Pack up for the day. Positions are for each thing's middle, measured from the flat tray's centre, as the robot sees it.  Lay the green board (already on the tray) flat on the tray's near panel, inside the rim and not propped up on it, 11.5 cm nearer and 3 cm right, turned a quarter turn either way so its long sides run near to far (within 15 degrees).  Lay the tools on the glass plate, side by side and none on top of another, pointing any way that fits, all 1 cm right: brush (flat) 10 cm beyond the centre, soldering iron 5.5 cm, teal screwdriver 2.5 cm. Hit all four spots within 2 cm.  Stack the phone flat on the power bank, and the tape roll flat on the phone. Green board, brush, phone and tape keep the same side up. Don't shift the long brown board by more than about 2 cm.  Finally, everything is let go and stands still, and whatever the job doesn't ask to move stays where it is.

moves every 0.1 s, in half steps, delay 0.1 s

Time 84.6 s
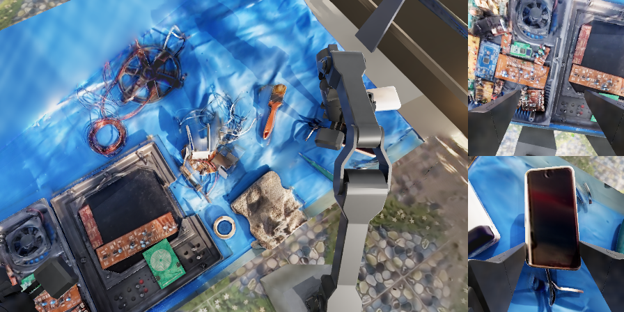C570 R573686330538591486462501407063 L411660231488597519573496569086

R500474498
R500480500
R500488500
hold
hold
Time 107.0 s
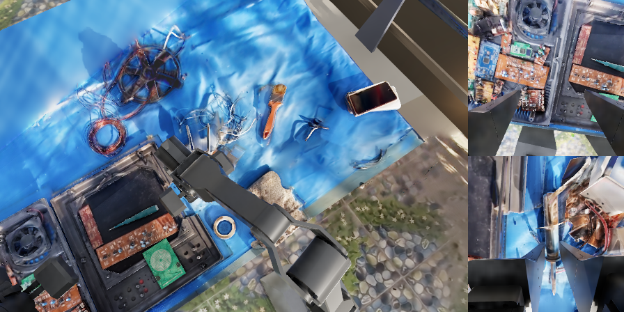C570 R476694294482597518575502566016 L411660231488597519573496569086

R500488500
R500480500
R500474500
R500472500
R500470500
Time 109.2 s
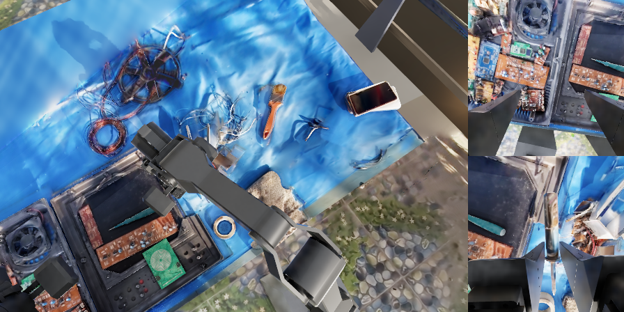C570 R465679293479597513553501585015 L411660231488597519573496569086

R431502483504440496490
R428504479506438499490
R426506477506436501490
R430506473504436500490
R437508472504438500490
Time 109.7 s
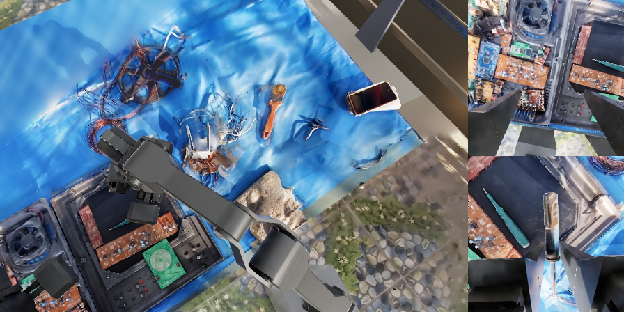C570 R448681288475597502501498600016 L411660231488597519573496569086

R441508470506442503490
R447508471506448503490
R457510472506454503490
R464508474504462502490
R474506481502472502490
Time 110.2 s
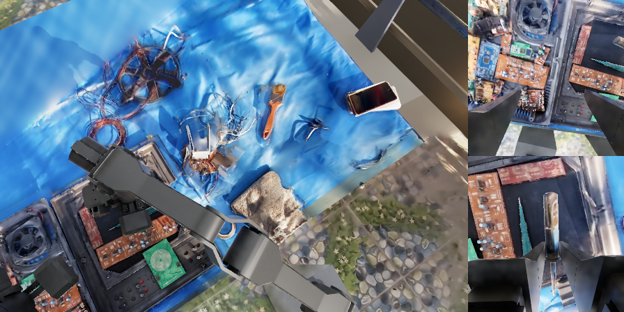C570 R436684281473596494458494591015 L411660231488597519573496569086

R485502490502484502490
R494500497502494502490
hold
hold
hold
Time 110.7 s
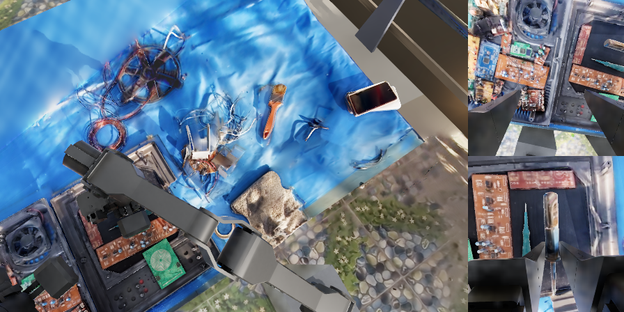C570 R434684280473596493452493588015 L411660231488597519573496569086

hold
R500508498498500498490
R502516496
R500520496496500498490
R500524496494500495490
R500518498494500495490
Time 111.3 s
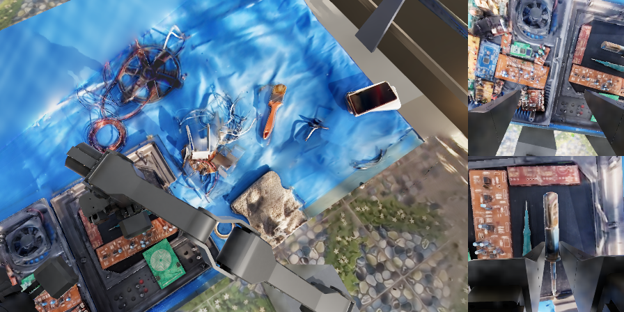C570 R434687279475596491452496588015 L411660231488597519573496569086

R500520496
R500520498
R500518500498500498490
R500512500
R500508500
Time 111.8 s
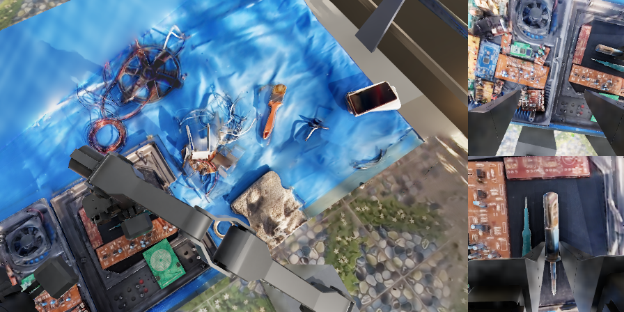C570 R434692278477597489452499588015 L411660231488597519573496569086

R500506500500500500515
R500502500500500500515
R500500500500500500514
hold
hold
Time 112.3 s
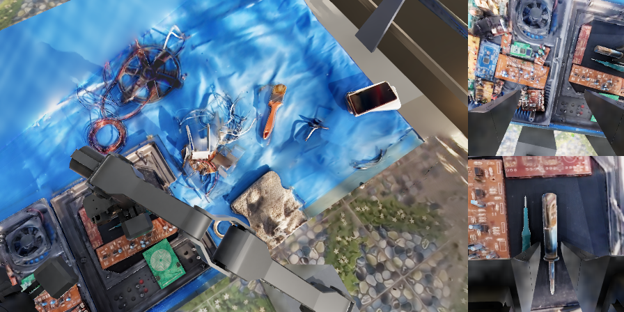C570 R434692279477597489452499588029 L411660231488597519573496569086

hold
hold
hold
R500494500
R500490500
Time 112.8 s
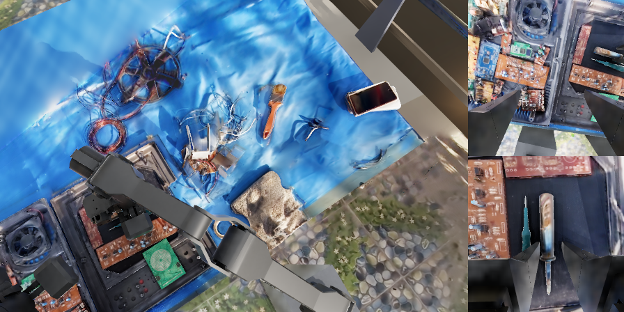C570 R434692279477597489452499588029 L411660231488597519573496569086

R500480500
R500474500502500504500
R500472500502500504510
R500472498502500504510
R502472500502500504505
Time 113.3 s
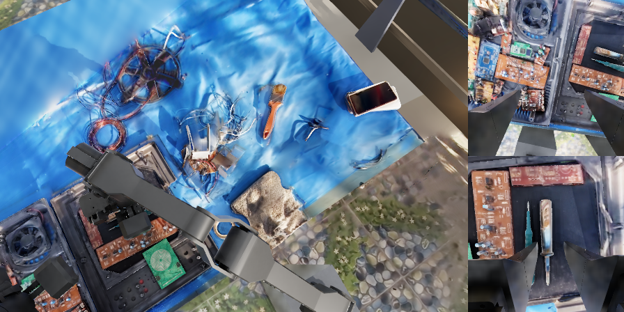C570 R434686278475596489452497588041 L411660231488597519573496569086

R502472500502500504500
R500474500504500504500
R500472500504500504500
R500482500
R500494502
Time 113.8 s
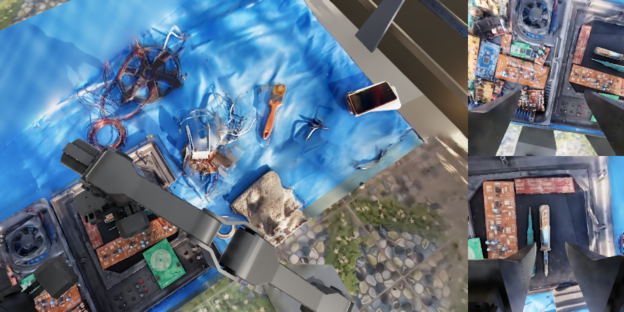C570 R434680279471595491452493588039 L411660231488597519573496569086

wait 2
R502500504500502500500
R509500515498510500500
R521500532498522498500
R531502549498534498500
R542500564498544498500
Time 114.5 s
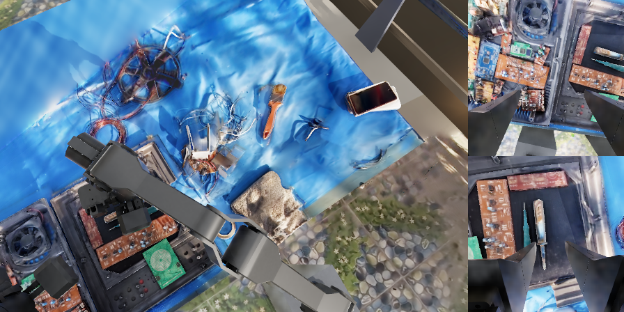C570 R438680284471596494464495593039 L411660231488597519573496569086

R553502576496552496500
R564500583496560496500
R576498588498568498500
R587500593498574498500
R597500594498578500500
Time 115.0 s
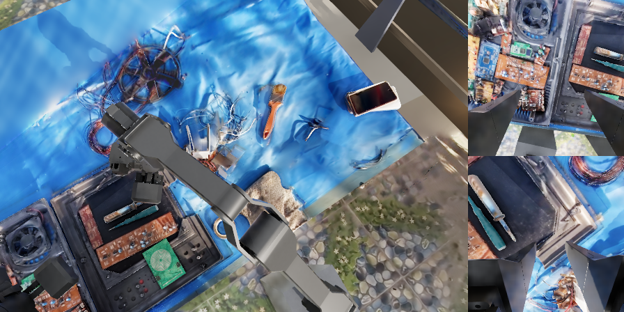C570 R455680305475597508517496598039 L411660231488597519573496569086

R606500589498580502500
R612500586500582502500
R619500580500584502500
R621500572502584504500
R622500563504582504500
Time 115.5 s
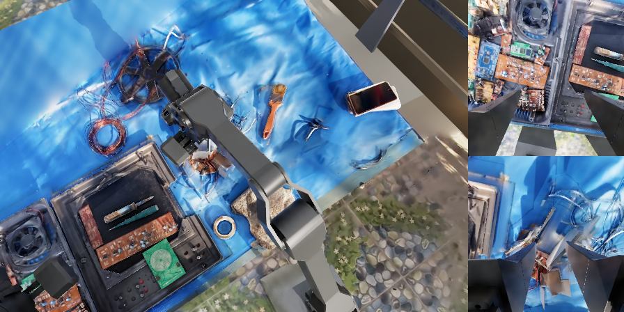C570 R483680325486596523578497563039 L411660231488597519573496569086

R621498552504580504500
R618498544503576506500
R613500535505572507500
R604500526506564505500
R593500519506556505500
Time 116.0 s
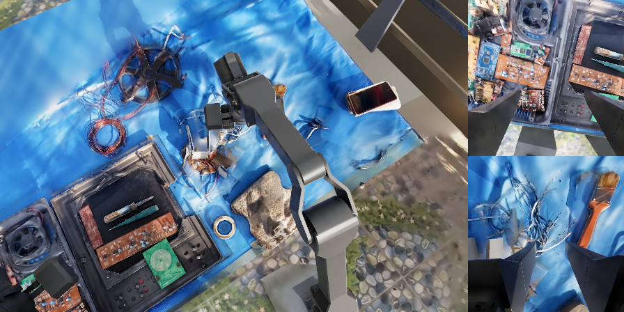C570 R511680336501595532600498502039 L411660231488597519573496569086

R579500512506548505500
R561500508506538505500
R546500505504528502500
R528498503504516502500
R510498501502508500500
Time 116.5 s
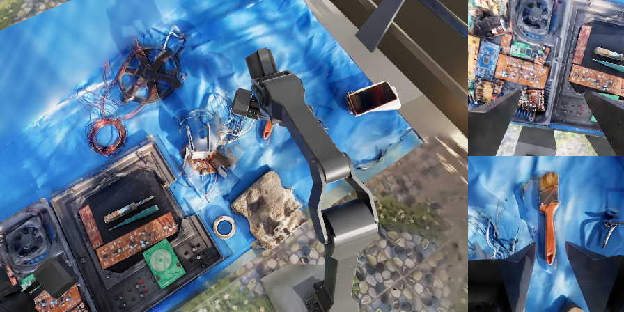C570 R526679338509594534596501472039 L411660231488597519573496569086

hold
hold
hold
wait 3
R502512502
R502520504
